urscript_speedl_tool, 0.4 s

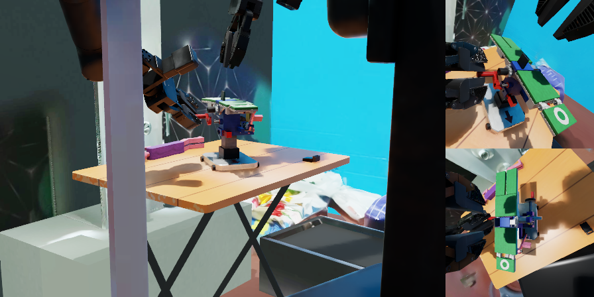R 16 65 1354, -27 96 -7, 29 1 -96, 34. L -67 188 1342, 53 50 69, 21 71 -67, 10. Camera 311, 0 20 98, 100 0 0

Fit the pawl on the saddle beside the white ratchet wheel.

speedl(in_tool([0.000, 0.000, 0.000, 0.00, 0.00, 0.00]), a=5) # right
rq_move(147) # right
speedl(in_tool([0.009, -0.001, 0.009, 0.00, -0.01, 0.01]), a=5) # left
rq_move(255) # left
